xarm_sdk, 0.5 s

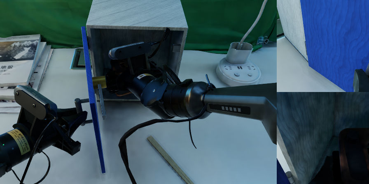R 481 59 99, 83 34 -44, 38 -92 1, 77. L 323 155 110, 75 -58 -33, -61 -79 0, 12. Camera 7 41 516, 69 -3 -72, -1 -100 3
right.set_servo_cartesian([481.0, 59.4, 98.7, 179.0, -64.2, 23.4])
right.set_gripper_position(659)
left.set_servo_cartesian([322.8, 155.0, 110.4, -179.7, -70.9, -38.0])
left.set_gripper_position(103)

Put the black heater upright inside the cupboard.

right.set_servo_cartesian([506.7, 67.3, 85.8, 179.7, -62.7, 22.6])
right.set_gripper_position(307)
left.set_servo_cartesian([322.8, 154.7, 110.4, -179.7, -70.9, -38.1])
left.set_gripper_position(70)
